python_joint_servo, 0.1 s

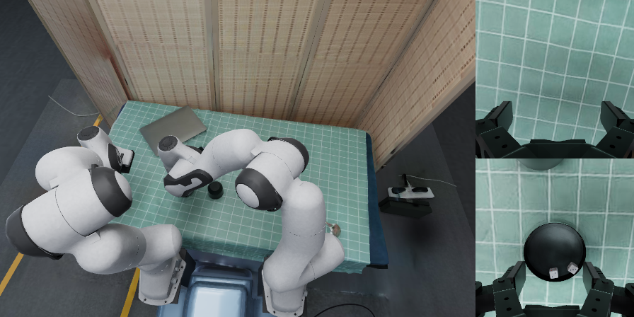R joints 28 26 26 -121 -18 143 119, 335 220 78, -1 0 -100, -99 12 1, 57. L joints 17 -12 18 -158 6 147 74, 320 464 133, 0 0 -100, -100 -1 0, 85. Camera -137 -45 1171, 49 2 -87, 8 -100 2
right.servo_j([0.494, 0.451, 0.460, -2.111, -0.319, 2.493, 2.069])
right.gripper.move(0.057)
left.servo_j([0.295, -0.202, 0.321, -2.765, 0.113, 2.570, 1.287])
left.gripper.move(0.085)

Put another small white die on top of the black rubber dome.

right.servo_j([0.521, 0.495, 0.444, -2.066, -0.337, 2.490, 2.095])
right.gripper.move(0.020)
